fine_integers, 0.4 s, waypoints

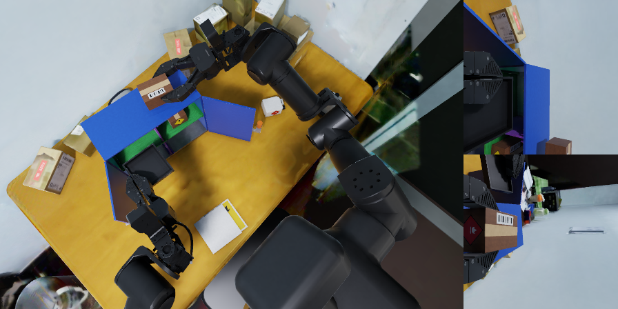R 589 -138 328, 31 91 -26, 95 -32 0, 58. L 473 84 265, 92 -11 -37, -13 -99 -1, 4. Camera 163 26 1028, 21 -22 -95, -73 -69 0
58888,-13788,32800,-16657,-11955,-12794,5795,47313,8404,26494,25446,-1700,17229,399

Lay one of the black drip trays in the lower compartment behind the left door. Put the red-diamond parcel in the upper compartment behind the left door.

58856,-13823,32837,-16650,-11946,-12800,2805,47612,6797,9916,26232,-881,16671,0
